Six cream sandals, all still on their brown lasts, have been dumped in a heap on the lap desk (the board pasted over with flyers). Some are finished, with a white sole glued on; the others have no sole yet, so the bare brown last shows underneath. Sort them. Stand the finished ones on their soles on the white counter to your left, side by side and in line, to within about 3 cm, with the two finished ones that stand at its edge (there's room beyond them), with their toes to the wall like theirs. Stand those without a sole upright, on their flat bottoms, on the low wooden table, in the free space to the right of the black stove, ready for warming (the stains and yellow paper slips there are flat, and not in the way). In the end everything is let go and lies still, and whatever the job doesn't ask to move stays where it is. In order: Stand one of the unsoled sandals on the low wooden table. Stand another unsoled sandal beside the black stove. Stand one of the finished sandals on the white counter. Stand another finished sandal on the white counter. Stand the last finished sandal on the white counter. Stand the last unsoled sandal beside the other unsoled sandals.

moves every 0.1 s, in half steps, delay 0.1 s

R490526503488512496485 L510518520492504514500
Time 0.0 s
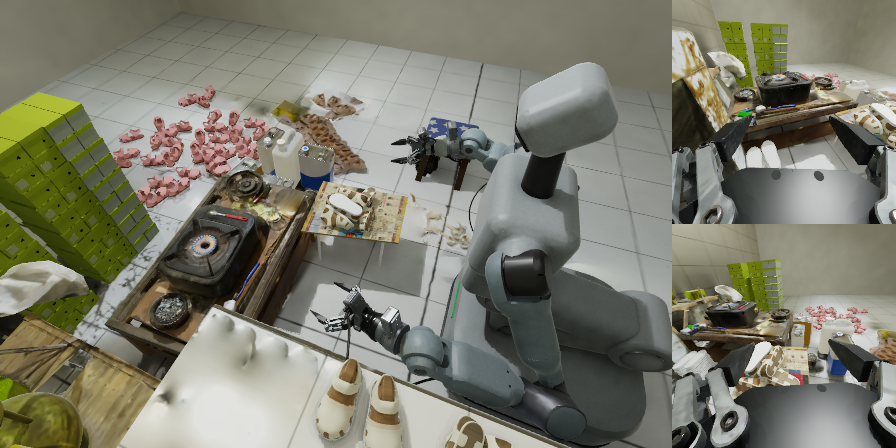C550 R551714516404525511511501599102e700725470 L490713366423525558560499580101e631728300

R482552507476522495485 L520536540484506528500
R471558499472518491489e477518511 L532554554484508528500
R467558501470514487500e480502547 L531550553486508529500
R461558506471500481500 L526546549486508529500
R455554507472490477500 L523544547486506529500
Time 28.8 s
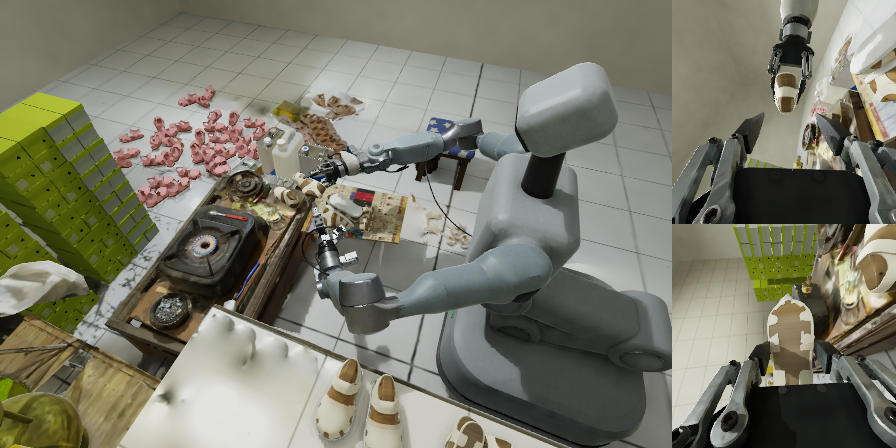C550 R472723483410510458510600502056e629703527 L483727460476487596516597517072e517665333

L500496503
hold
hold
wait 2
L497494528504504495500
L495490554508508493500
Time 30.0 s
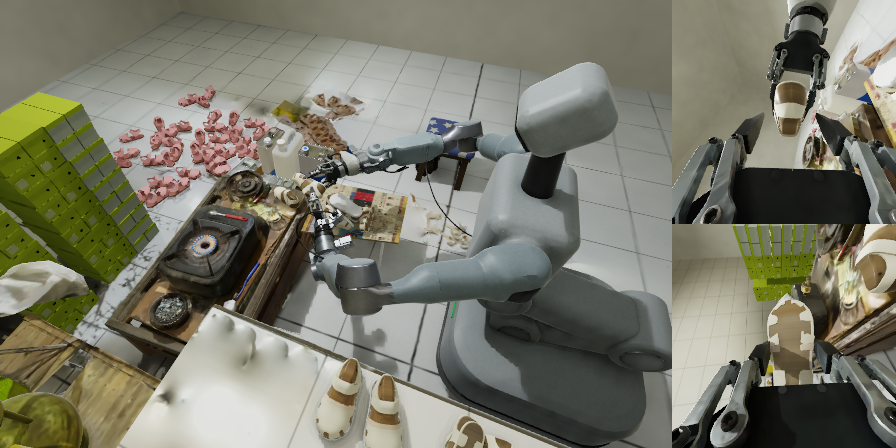C550 R472724483410510458510599503056e630704526 L481723476479484597521596520072e515669344

L491496528
L495498521
L495500514
Re504518491 L496502505500500500460
Re504516491 L499502502500500500460
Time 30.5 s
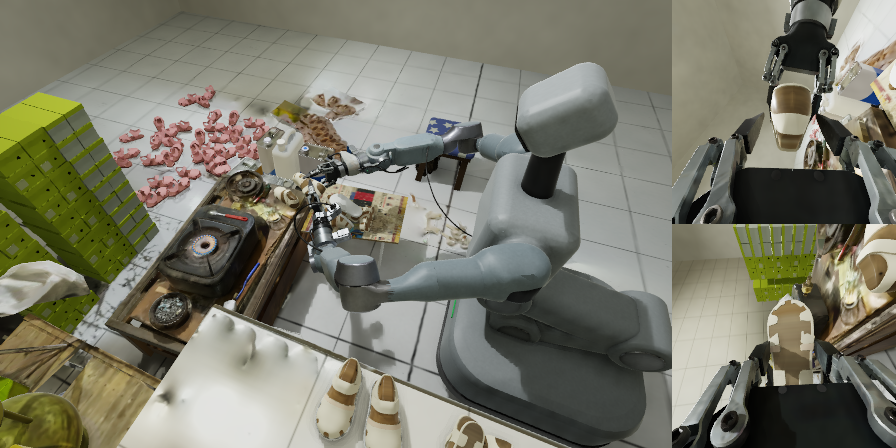C550 R472724483410510458510599503056e630705526 L480722482479484597520596520067e515671348

L500502500500500500460
L500502500500500500460
L500502500500500500460
L500500500500500500460
R501500498500500500524
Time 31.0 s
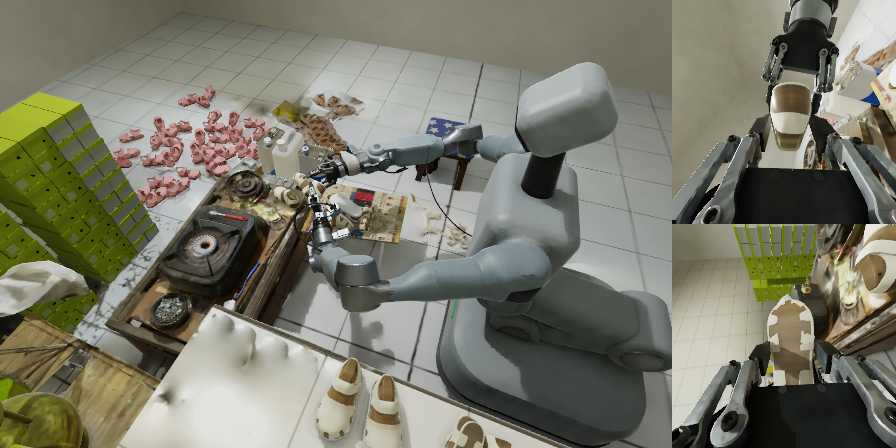C550 R472724483410510458510599502056e630707525 L480723482479484596520596520049e515671348

R501500498500500500524
R501500498500498500521
R500504500501498498507
R500504503
hold
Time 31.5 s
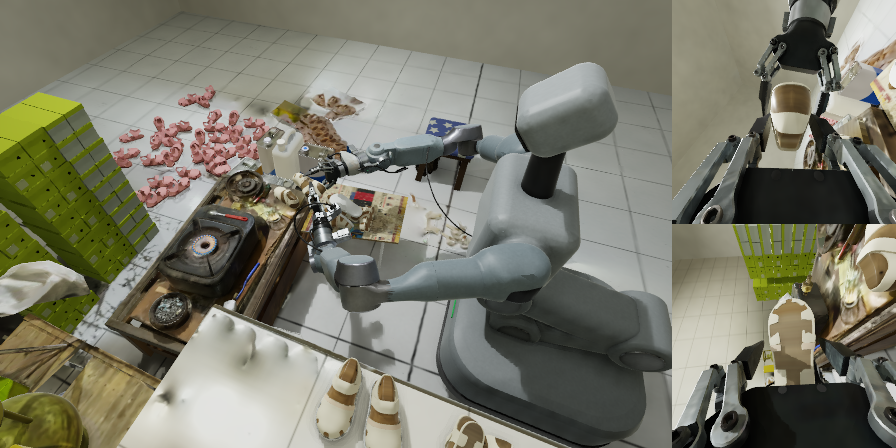C550 R472723483410510457510599502079e630707525 L480723482479484597521596520049e515671348

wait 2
R512500507
R526498512
R543496519
R553492522e555496506
R561494525e562492506 L476514505487502508490
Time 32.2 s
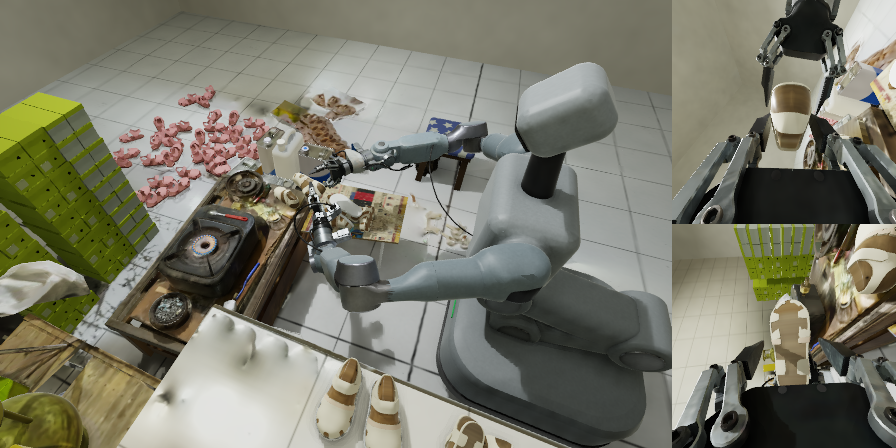C550 R478723486410510457510599503079e636704527 L480723482479484597521596520049e515671348

R564494525501500498500 L453526510473504517490
R560506517514498491500 L435522507468502523490
R556514504526496485500 L435522507468502526490
R548518496531494481518 L442526504468500526490e500476513
R542520491530494480518e521474508 L444524498468498523490e501476508
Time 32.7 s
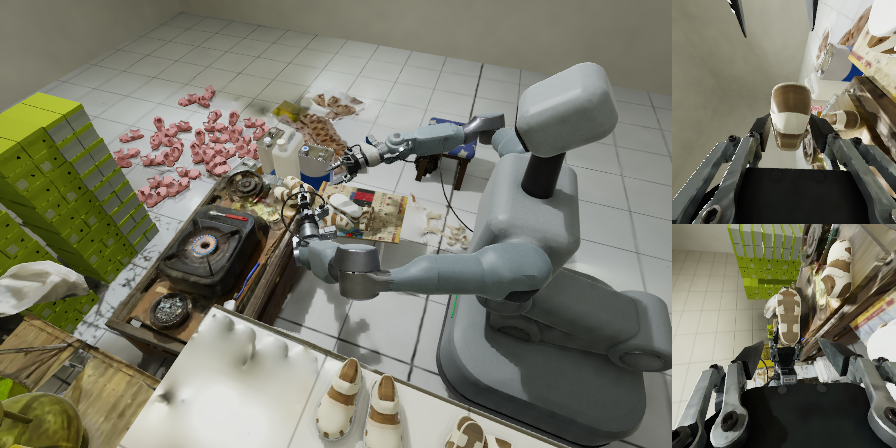C550 R493725491412524459519597516082e649697530 L469730484483506598505600495049e515664352

R537520490530494480513e514484505 L452514487469496522490
R537520490531494481500 L461510481469494525490
R534518491531492481500 L477512471469490522490
R531518488531492481500 L492514464470488520490
R531522488531494481500 L499510457470488520490
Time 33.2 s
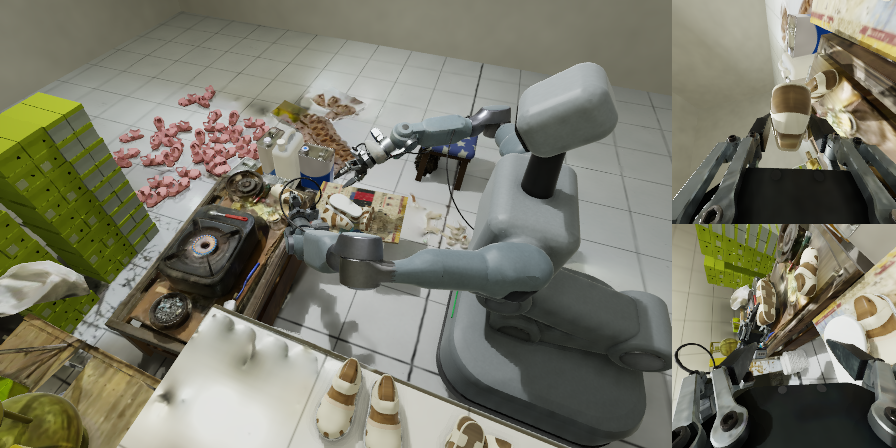C550 R503732490421551465535583543097e651691532 L458736479472530591487593466049e515654352

R532522487530494480500 L502512454469488519490e509450482
R531522488530494480500 L497514463469488519490e509456494
R530522487531492481500 L493512475470490517490
R531524485531492481500 L491514486465492517490
R529522484530492480500 L486516489465494517490
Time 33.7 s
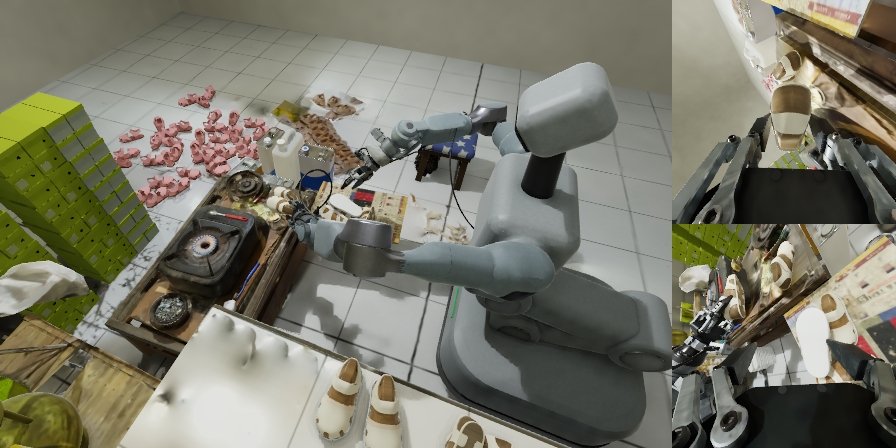C550 R511739489435573480546559566097e646690533 L456740470456548576478576439049e517642353

R529522484530492480500 L479518495465494517490
R529522484531492481500 L474520495464494515490e508488550
R531524485530492480500 L470516503464494515490e508498550
R529524484530492480500 L467516508465494514490
R516512489518496489500 L472520514465496514490
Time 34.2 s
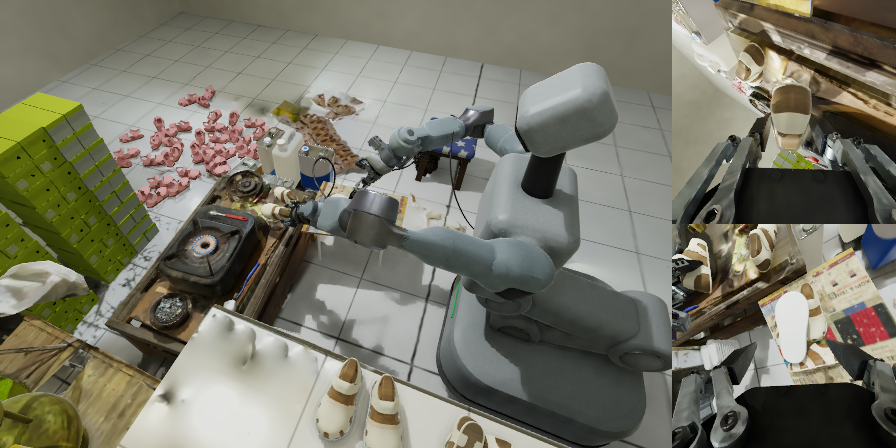C550 R519746488451587501551528581097e636692532 L451746468445564554474548416049e520637366

R503502490 L466520509464496515490e506524562
L475512504478498509490e496532519
Re498476509 L481510509484496505490
Re498472509 L479514505478496506490
L480512510478498509490e502536531
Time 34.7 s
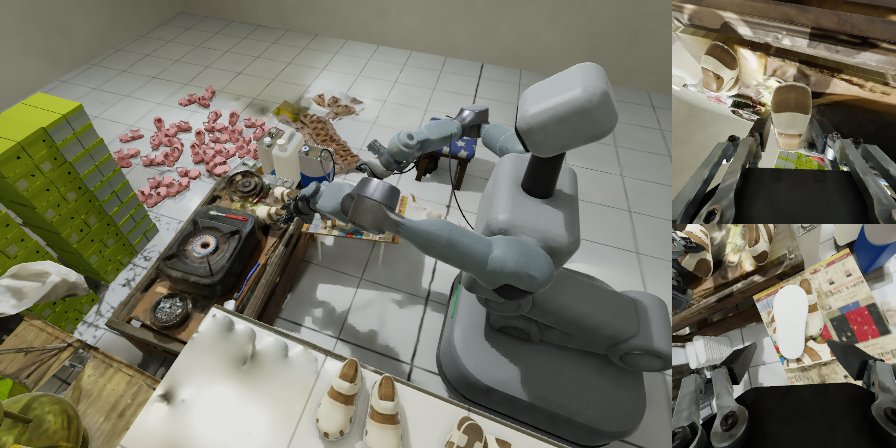C550 R520747486453588504550523583097e631691532 L446751470438570535473523406049e522641378

L482506501488498506490e490538500
L488508503493498502490
L488508503488498503490
Re500476507 L486508505485498506490e498536516
Re500474507 L486508502485498506490e496544509
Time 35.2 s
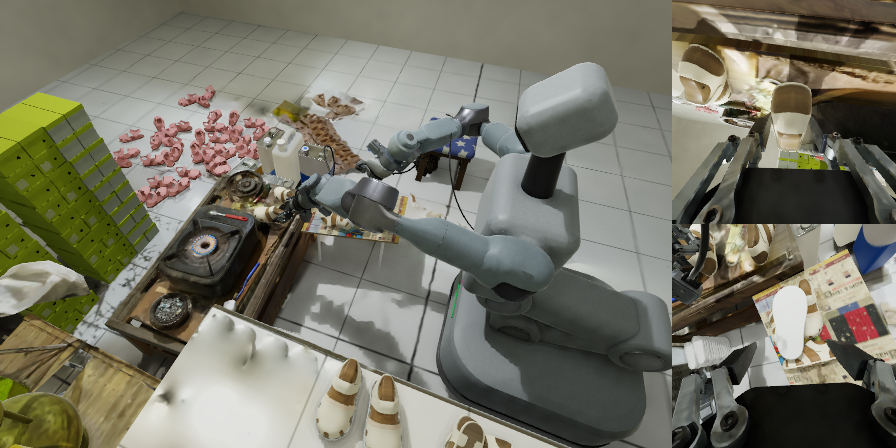C550 R520747486453588504550523583097e631690533 L442753471434571525473508404049e522647384

L489512502489496502490
L489506504493498502490
L492500504
L495500496e496516492
L498500496e494514491
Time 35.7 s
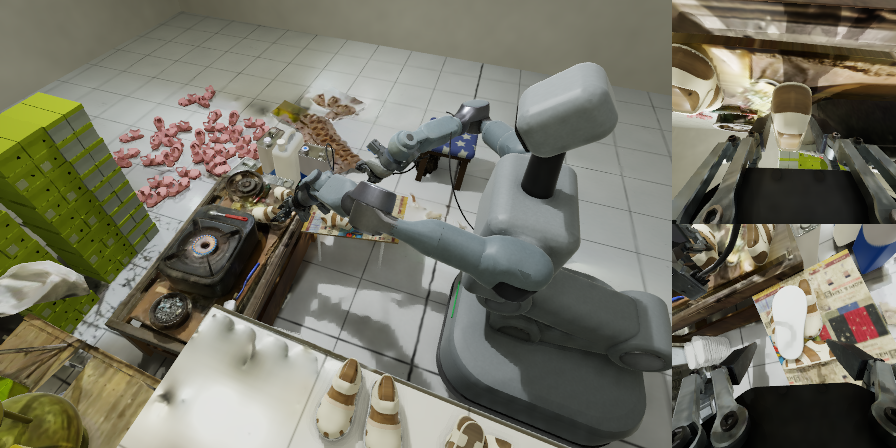C550 R520747486454588504550522583097e631687533 L440754472432571519474501403049e522653387

hold
hold
hold
hold
hold
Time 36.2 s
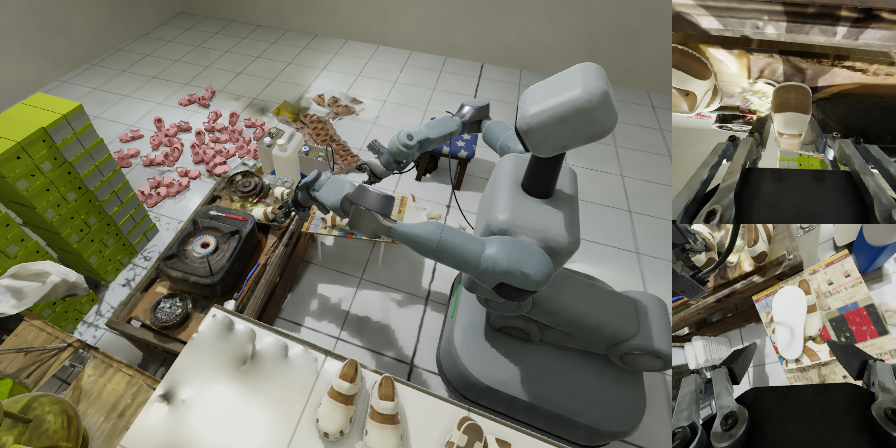C550 R520747487453588504550523583097e631687533 L440754472432571519474501403049e522654386

hold
hold
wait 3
R480514507
R458530516501502498500
R453546517
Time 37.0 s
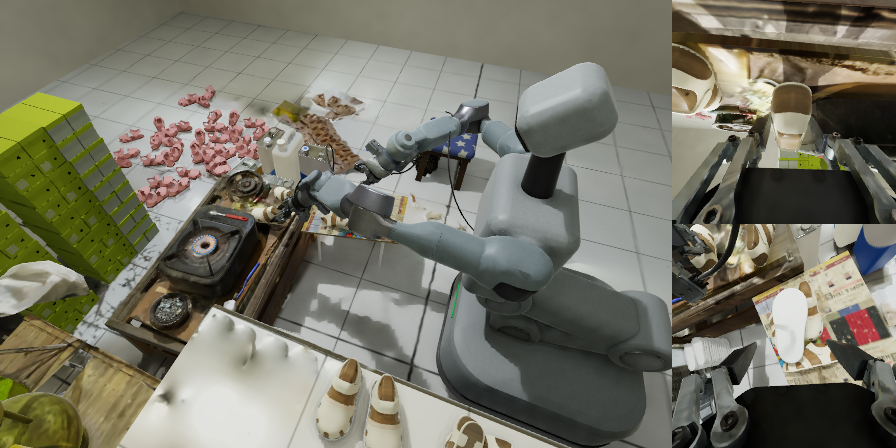C550 R518748488453588505551522583097e630688533 L440754472432571519474501403049e522655386

R456552512 Le492526484
R468552509 L499522502e489546482
R475550504 L502548504504500498490
R483540503 L502546501
R487532500 L497530498
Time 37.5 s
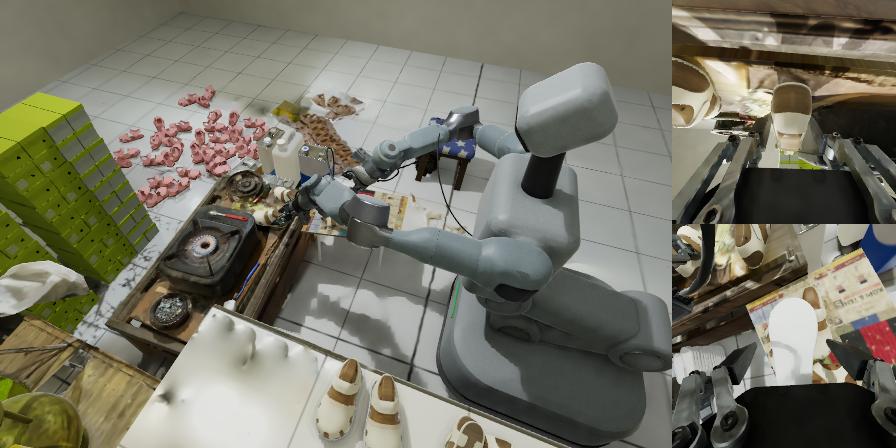C550 R508759490454588505551522583097e623692530 L441760472432571519474501404049e520662384

R492522501 L494516501e496538489
R494516498 L496512499e495540486
R498510496501500498460 L498508499503498500516
R499504494501498498460 L496498499502498501516
R500502497500498500460 L496496499499500502514
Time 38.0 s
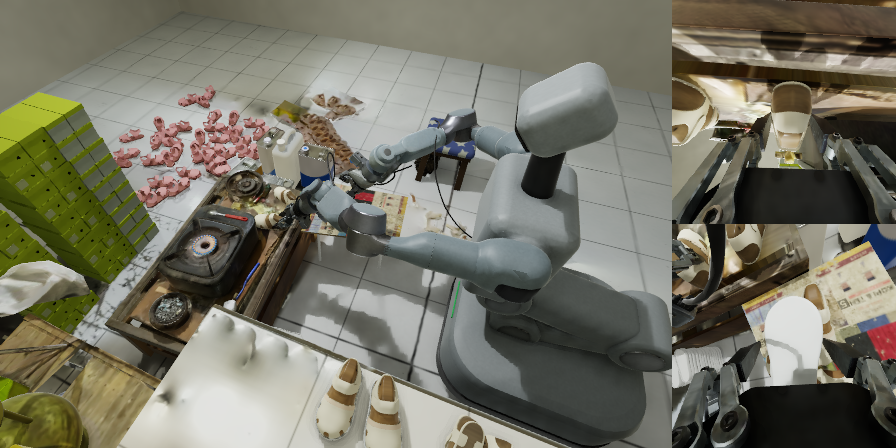C550 R506763491454589506552521583078e621694529 L441764472432571520474502404054e520668382

R500502500500500500460 L497498498499500502505
R500500500502500501460
R498500499502500501460
hold
R500488500 L508492496
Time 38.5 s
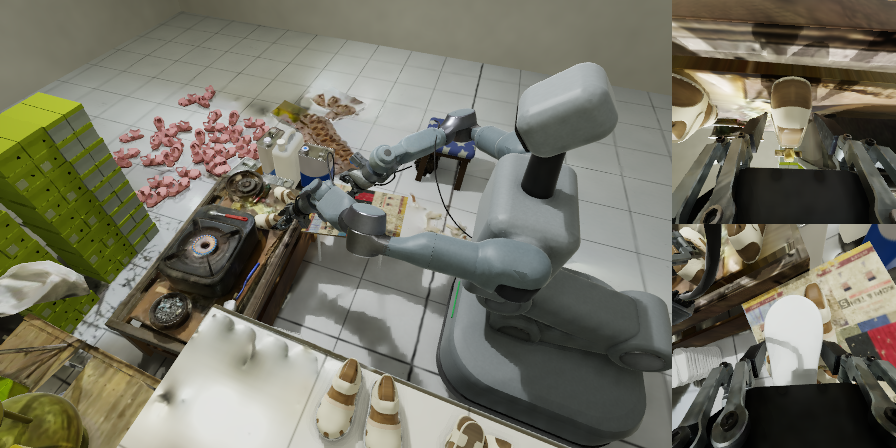C550 R506764491454589506551521583068e621694529 L440764472432570520474502403063e520668382

R500476500 L516484495
R498444499 L526462495
R494418501 L535448493e489480462
R492404501 L535436496e487480458
R494408501 L540434500
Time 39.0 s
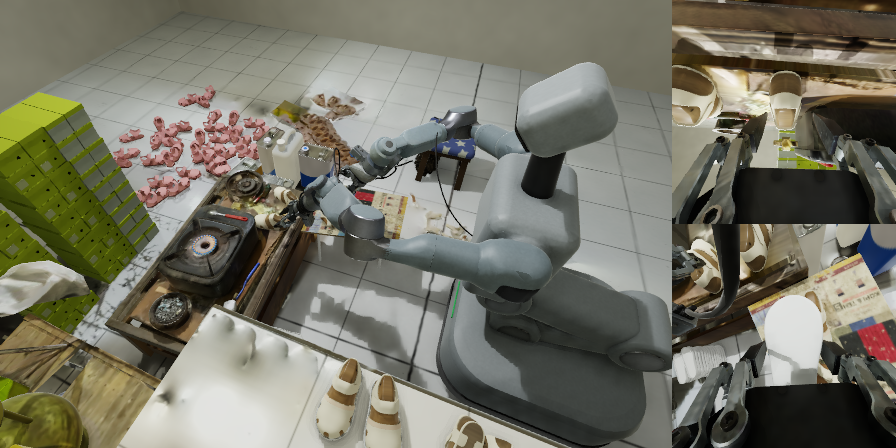C550 R507754490455589506552521583068e620691530 L445756469431570518475501403063e518664377

R493442500 L526440505
R492474501e497470508 L514458505
R500494500e498470509 L507474500e496502485
R499494504 L506478499e496508485
R499496502 L506484499
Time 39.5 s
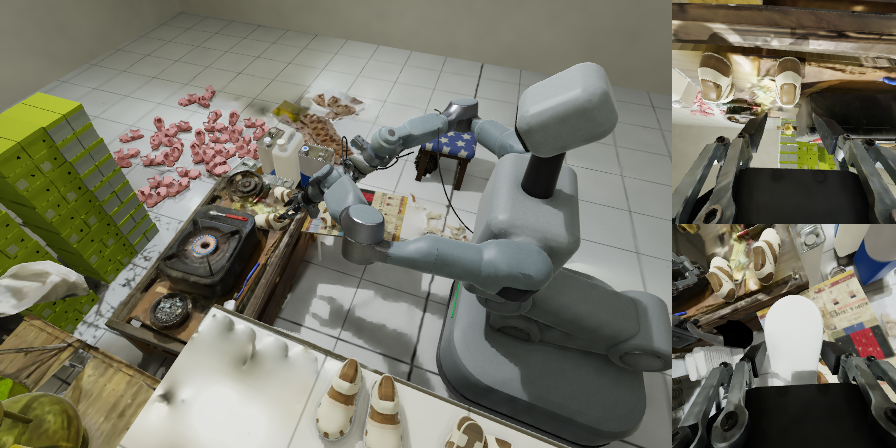C550 R507745490454589506552521583068e619685532 L449745469431570519474501403063e517659372

R498496499 L506486502
R498496499 L504484501
R498496499e498476506 L503480500
Re498474506 L503484500e497508490
L500490500e498512493
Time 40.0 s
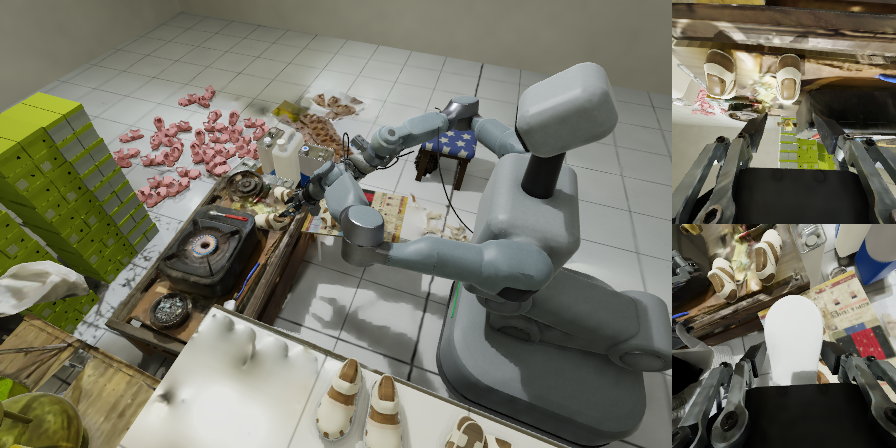C550 R506744490454589506551521583068e619683532 L450741469431570519474501403063e516659370

hold
hold
hold
hold
hold
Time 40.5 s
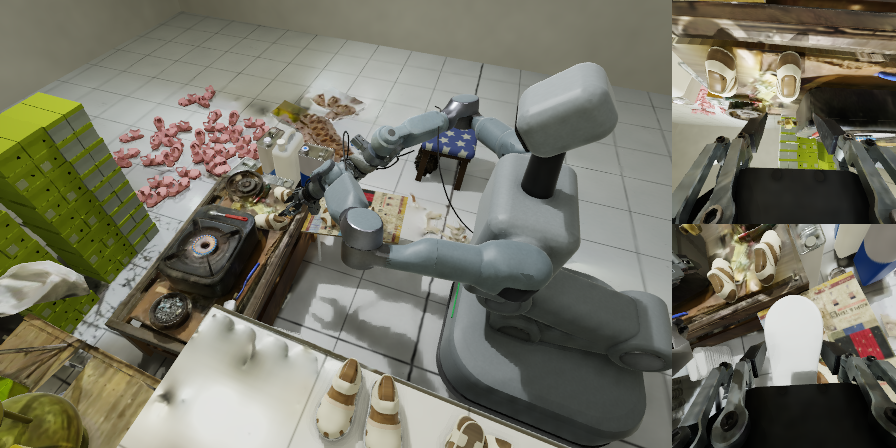C550 R506744490454589506551521583068e619682532 L451741469431570520474502403063e516660369

hold
hold
hold
L505484486492514504515
L510466473484528505515
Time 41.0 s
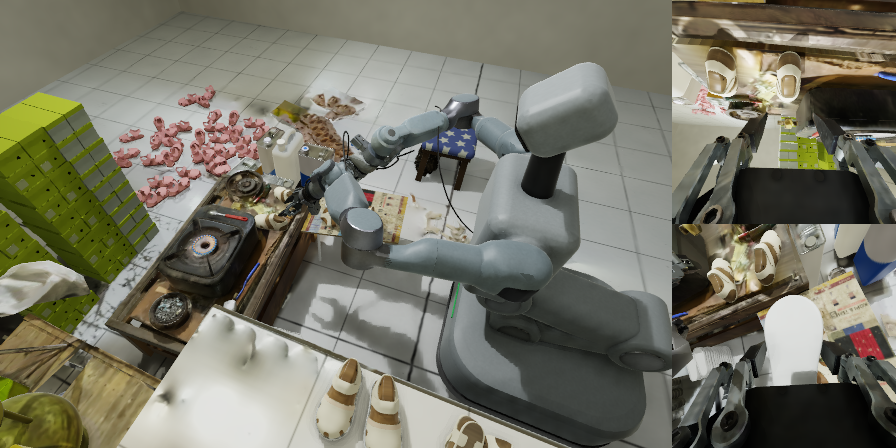C550 R506744490454589506551521583068e619681533 L451740468432570520472500404065e516659368

L511452466481532509510
L514452468483534510500
L518458469481534509500e502462440
Re498484503 L516458465481532509500e505464439
Re498482503 L517456470482534507500
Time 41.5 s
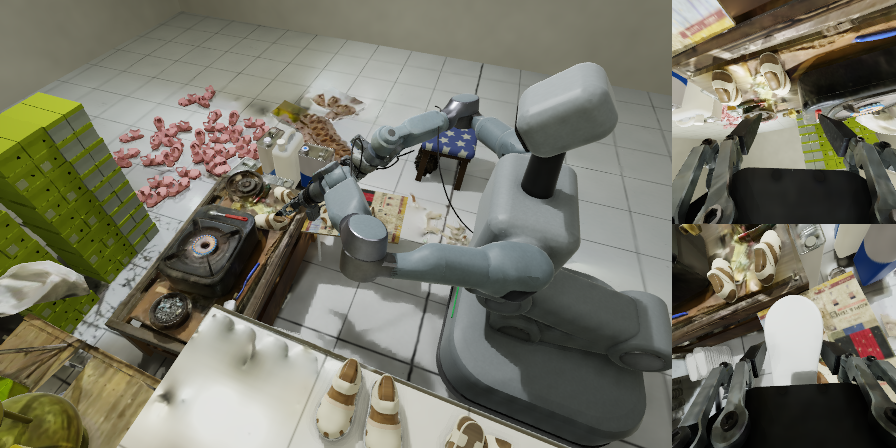C550 R506744490454589506551521583068e619681533 L454730460434569528447482417077e516649354

L515454469482534507500
L513454465481532509500
L513456465481532509500
L516456465481532509500
L515456464482532507500
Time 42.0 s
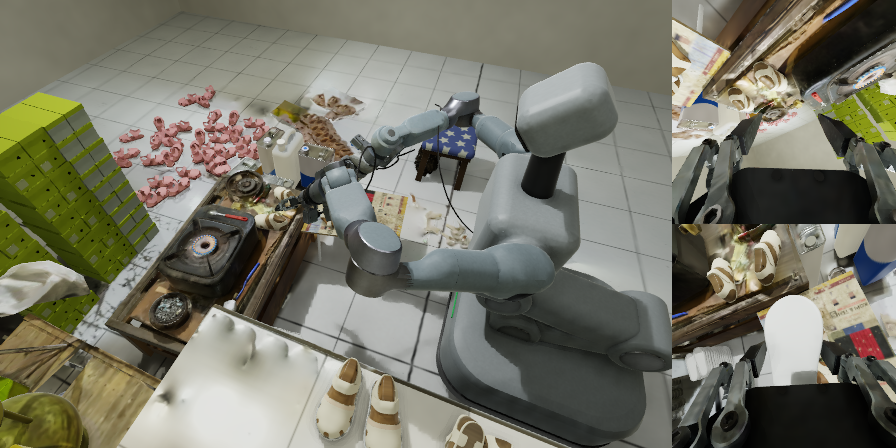C550 R507744490454589506551521583068e619680533 L457719452439570536426466442077e520638340

R491488476486508499490 L516454465482532507500e537426463
R483474453471516499490 L513454462481532509500e544416471
R472462447467520498490 L513448460480532507500
R472462450468520499490 L515448456479532505500
R471462449467520501490 L517444457483530503500
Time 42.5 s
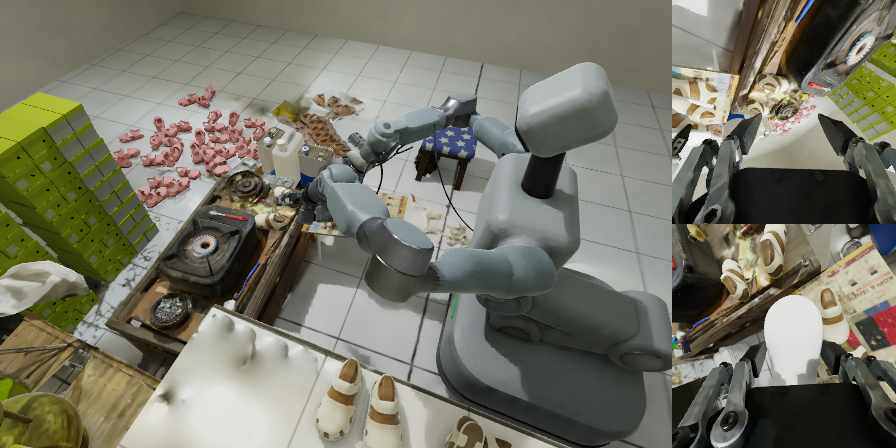C550 R504740481456590493561535571068e615680532 L462708443447574542415454474077e529623330

R473464445466520499490 L521444458484528501500e559424481
R473466445467520498490e476538482 L526446465488520493500e561420495
R473466445467520498490e475552477 L529442467491512488500
R476466442466520499490 L527456483501494481500
R476466445466520499490 L526472495509480474500e527468510
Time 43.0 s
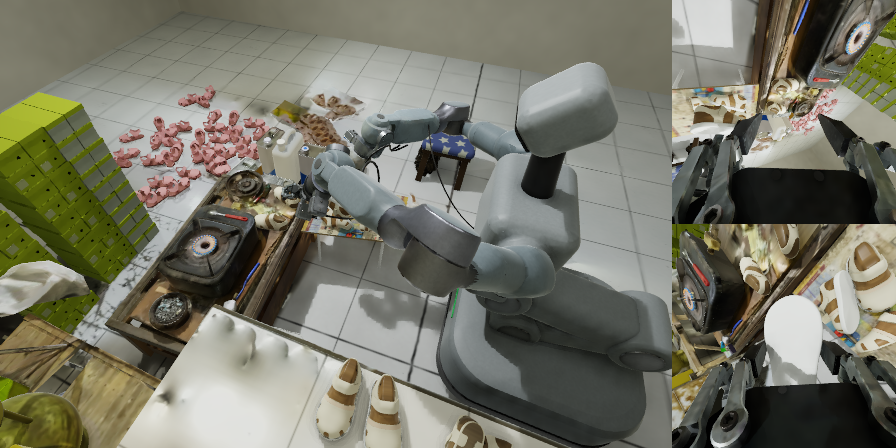C550 R498731467454585475572552546068e610687528 L470696435461582542409459494077e540609324

R476466442466520499490e474574461 L532482491517488473500e530476487
R475466439464520498490 L525478476524494478500
R477466441464518498490 L519484454528506486500
R477466443467518498490e476564452 L522486449529520494500e527536406
R477466441465520497490 L516490445524526501500e528542411
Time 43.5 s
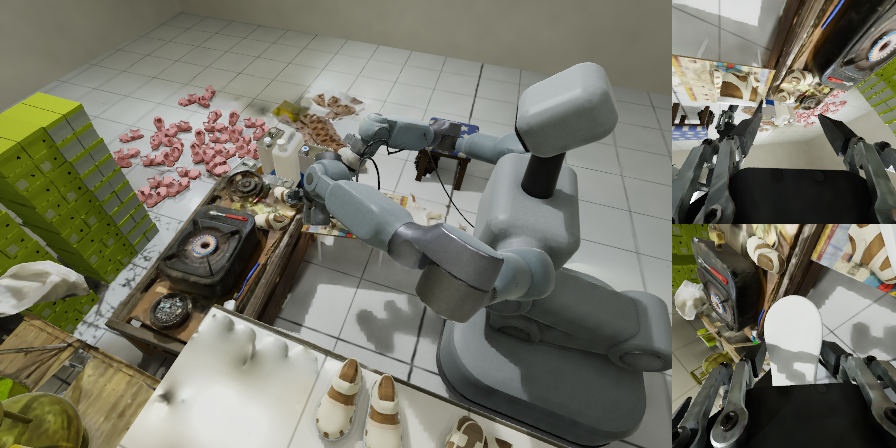C550 R492722453449576460579560514068e604702519 L478690429475578557403479487077e545611314

R478466439464520498490 L510490446521528505500
R477464443466520499490e481564439 L508490449522530507500
R480464440466518499490e479572425 L505490446522530507500
R479462435463518500490 L500488446521528508500
R478464442464520498490 L499488447520528510500
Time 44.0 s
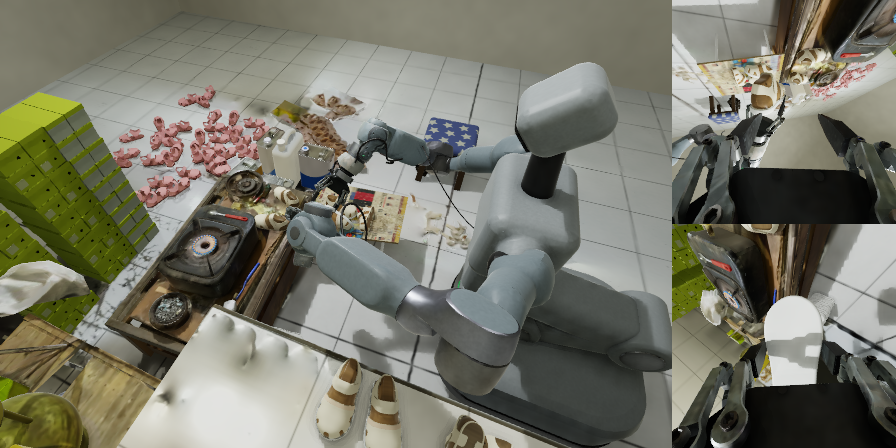C550 R486714438442563448579558481068e599717505 L481687416491563577404474510077e550623295

R490478463480510500490e486544438 L497496468512516504500
R491480466483508500490e487544430 L494498471510512503500
R487476460476510499490 L503494470512518507500
R488474459477510501490 L495496466512516507500
R494486478487506500490 L496496482508510503500
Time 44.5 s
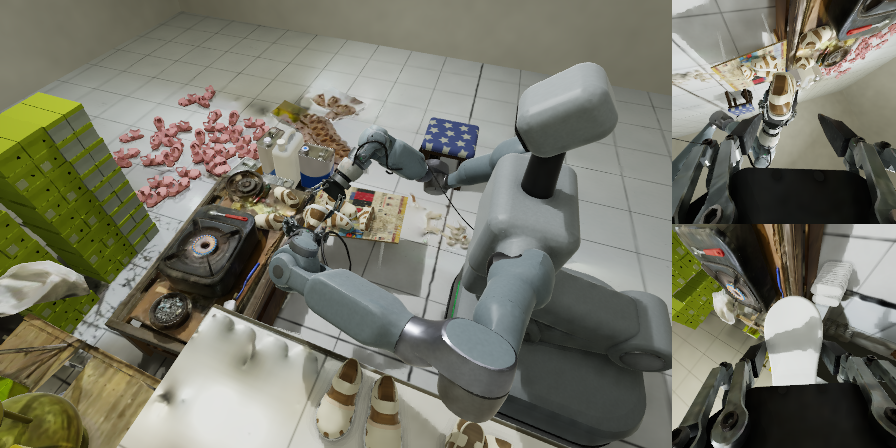C550 R482708428436552443577551460068e596727490 L482686407502553585409466524077e551632289

R494486481490504500490e494518461 L496496485506508502500
R494486481490506500490e494520458 L499494484508510503500
R496486475487504500490 L497496483508508503500
R496488482490504500490 L498496486505506504500
R496488485493504500490 L500494487505506504500
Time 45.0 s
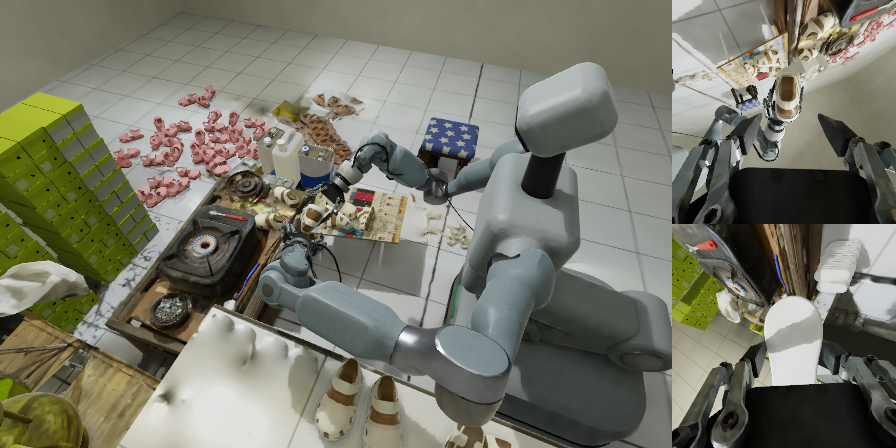C550 R480705424433547442574546452068e595731482 L482685403508548587412462529077e551635288

R496488482492504501490 L498494489506506502500
R496490482492504501490 L498498489504506501500
R497492483493502500490 L498498489503506502500
R499492492 L499496494
R501494496 L498496499
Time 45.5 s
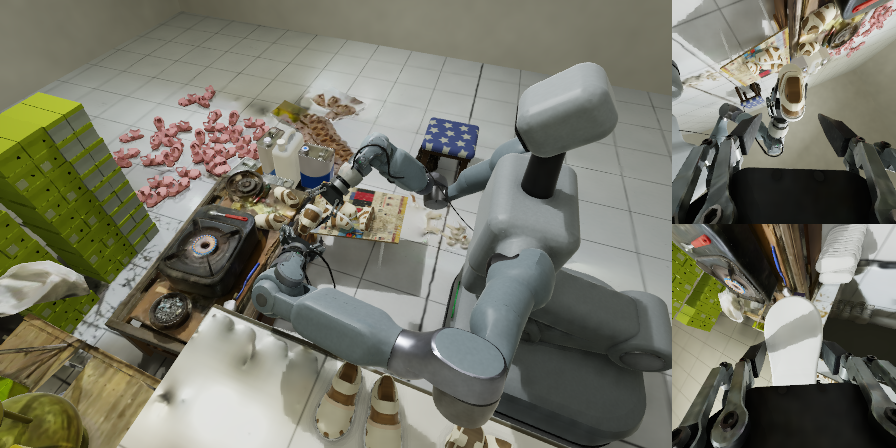C550 R479703421431544442573543447068e595732479 L483685401512546588415460533077e550636288

R500496497
R501496496 Le500510497
R501496496 Le500510497
R501496496
R500498497
